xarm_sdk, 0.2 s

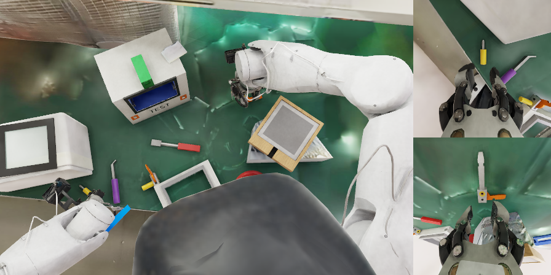R 465 -249 65, 3 0 -100, -11 -99 0, 42. L 314 329 51, 36 23 -90, 54 -84 0, 32. Camera 179 -8 1038, 19 -7 -98, -34 -94 0
right.set_servo_cartesian([465.3, -248.7, 64.9, -179.9, -1.8, -6.4])
right.set_gripper_position(294)
left.set_servo_cartesian([314.5, 329.3, 50.9, -179.9, -25.7, 32.5])
left.set_gripper_position(224)

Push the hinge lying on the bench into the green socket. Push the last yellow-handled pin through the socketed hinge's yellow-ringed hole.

right.set_servo_cartesian([465.3, -248.7, 64.9, -180.0, -1.8, -6.5])
right.set_gripper_position(299)
left.set_servo_cartesian([318.4, 329.3, 52.0, -179.9, -25.9, 33.2])
